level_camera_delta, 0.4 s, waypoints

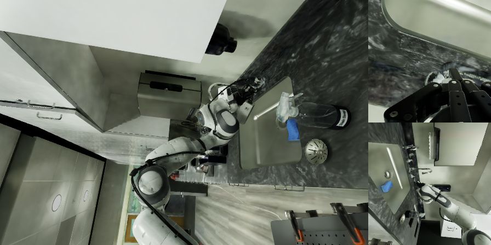R -522 468 675, 14 84 52, -99 15 4, 1. Camera 555, -77 14 62, 18 98 0

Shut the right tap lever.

R540496543504498499499
